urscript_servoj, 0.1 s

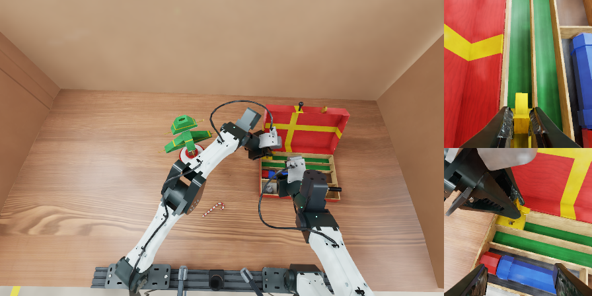R joints 2 65 29 1 -9 -8, 336 -222 131, 80 17 -58, 21 -98 0, 49. L joints -36 153 135 -40 41 45, 439 -192 68, -5 -75 -66, -100 5 1, 9. Camera 54 -19 862, 45 2 -89, 3 -100 -1
servoj([0.0276, 1.1397, 0.4984, 0.0104, -0.1521, -0.1423]) # right
rq_move(122) # right
servoj([-0.6279, 2.6674, 2.3498, -0.6931, 0.7206, 0.7932]) # left
rq_move(231) # left

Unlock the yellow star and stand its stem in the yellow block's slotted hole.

rq_move(119) # right
servoj([-0.6295, 2.6524, 2.3321, -0.6880, 0.6961, 0.7848]) # left
rq_move(255) # left
